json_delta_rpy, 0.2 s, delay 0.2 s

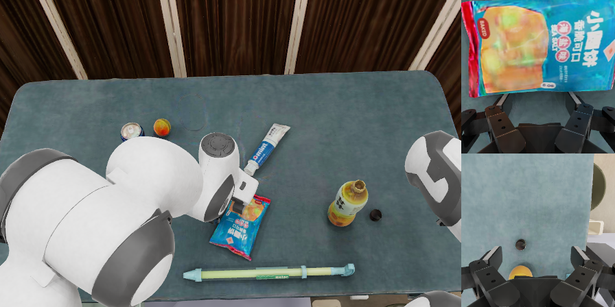R 353 -480 210, 0 0 -100, -100 -6 0, 85. L 401 6 21, -2 1 -100, -92 39 2, 68. Camera -8 -46 1052, 49 3 -87, 4 -100 -1

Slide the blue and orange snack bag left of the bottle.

{"left": {"position": {"x": -5.8, "y": -13.3, "z": -0.4}, "rotation": {"roll": 0.1, "pitch": -0.1, "yaw": 4.1}}}
